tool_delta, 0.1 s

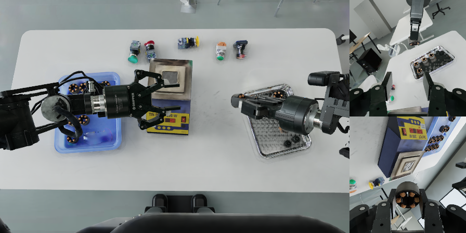R 147 595 212, -67 59 44, -73 -60 -33, 35. L -13 582 219, 95 26 18, 3 49 -87, 51. Camera 859, -2 96 28, 100 3 0

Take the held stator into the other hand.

R484545491481492497487 L535499521503516502499
